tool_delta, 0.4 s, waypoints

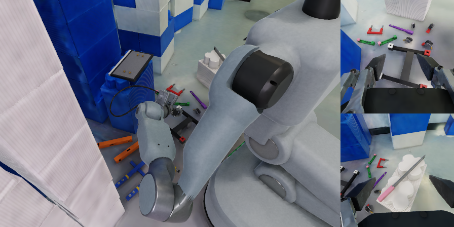R 399 641 1094, -71 60 36, 46 1 89, 101. L 30 784 738, 36 63 69, 86 7 -50, 62. Camera 1000, 0 75 67, 100 0 0

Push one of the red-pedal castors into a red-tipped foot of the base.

L397525602471489515499
